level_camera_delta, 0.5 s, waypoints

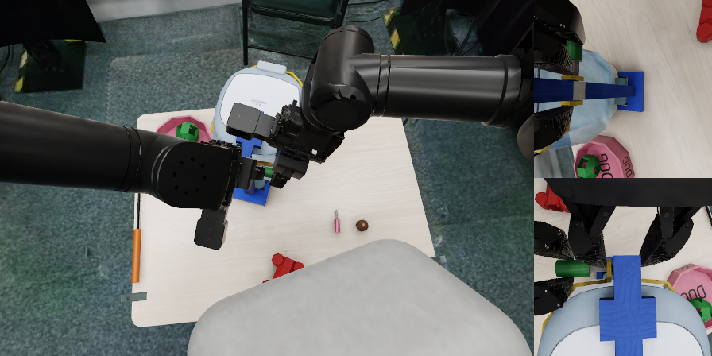R 22 703 243, -19 98 5, 27 0 96, 22. L -49 690 253, 10 93 36, -97 0 25, 40. Camera 914, 0 95 31, 100 0 0

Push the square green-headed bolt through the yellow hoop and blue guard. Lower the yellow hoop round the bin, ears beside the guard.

R505499497501499501515 L501500500500500500460
